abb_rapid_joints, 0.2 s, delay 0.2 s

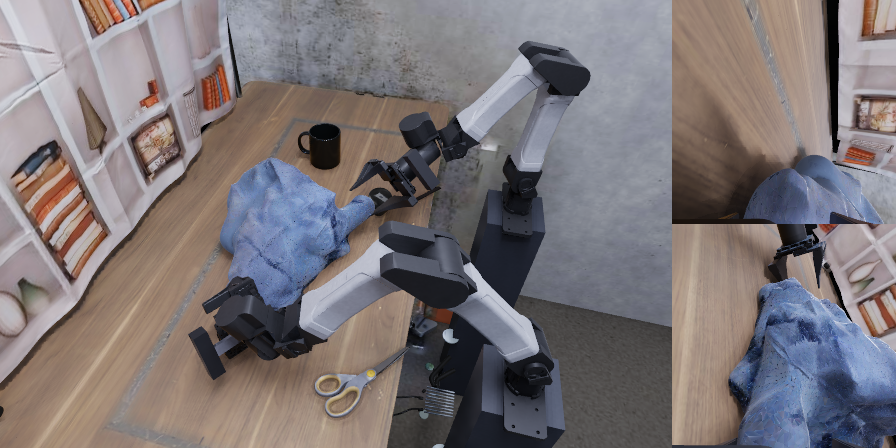R joints 18 85 33 26 -30 -64, 370 -78 97, 59 71 -38, 68 -18 71, 73. L joints 12 132 82 17 43 -67, 553 220 52, 74 -53 -40, 33 -23 92, 73. Camera 228 751 807, 18 -71 -68, -97 -25 0
T_ROB_R: MoveAbsJ [17.9,85.2,33.4,25.9,-29.6,-64.3], vmax, fine, tool0;
T_ROB_R: g_MoveTo 73.4;
T_ROB_L: MoveAbsJ [12.2,132.2,82.2,16.8,42.6,-66.6], vmax, fine, tool0;
T_ROB_L: g_MoveTo 73.1;

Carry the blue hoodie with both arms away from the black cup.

T_ROB_R: MoveAbsJ [19.5,89.3,34.4,28.1,-28.0,-62.6], vmax, fine, tool0;
T_ROB_L: MoveAbsJ [11.7,130.6,80.0,16.8,41.9,-67.2], vmax, fine, tool0;
